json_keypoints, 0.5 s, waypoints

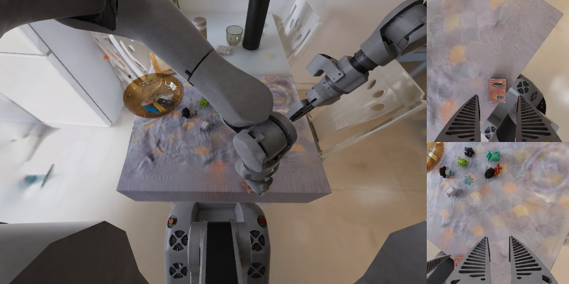R 435 -253 141, 3 35 -94, 40 -86 -31, 43. L 226 -107 61, 9 -14 -99, -81 -59 1, 79. Base. Head 0 60. Camera 50 26 633, 51 -1 -86, 0 -100 0
{"right": {"points": [431.7, -294.1, 253.6, 422.5, -225.4, 150.7, 447.8, -280.0, 131.4]}, "left": {"points": [215.4, -90.6, 179.3, 185.9, -135.9, 61.3, 266.2, -77.7, 60.5]}, "base": [0.0, 0.0, 0.000], "head": [0.000, 1.043]}

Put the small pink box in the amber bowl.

{"right": {"points": [431.8, -294.3, 253.4, 422.4, -224.9, 150.8, 447.9, -280.4, 131.0]}, "left": {"points": [221.2, -98.0, 138.7, 197.7, -138.4, 20.6, 266.3, -92.1, 20.2]}, "base": [-0.1, 0.1, -0.001]}
